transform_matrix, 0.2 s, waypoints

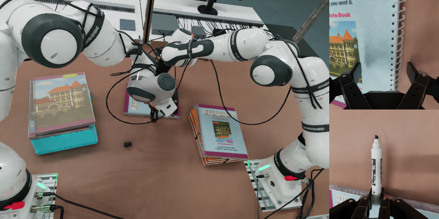R 564 -8 23, -2 31 -95, -11 -94 -31, 16. L 358 16 24, 31 -3 -95, -94 11 -31, 79. Camera -251 201 865, 58 -23 -78, -14 -97 18
right matrix: 0.993 -0.114 -0.023 0.564 -0.101 -0.944 0.313 -0.008 -0.057 -0.309 -0.949 0.023; gripper: 0.016
left matrix: -0.114 -0.943 0.311 0.358 -0.993 0.110 -0.031 0.016 -0.005 -0.313 -0.950 0.024; gripper: 0.079

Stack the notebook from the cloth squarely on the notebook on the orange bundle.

right matrix: 0.993 -0.112 -0.022 0.538 -0.100 -0.943 0.318 -0.005 -0.056 -0.313 -0.948 0.025; gripper: 0.000
left matrix: -0.114 -0.946 0.305 0.369 -0.993 0.110 -0.032 0.014 -0.004 -0.306 -0.952 0.022; gripper: 0.078
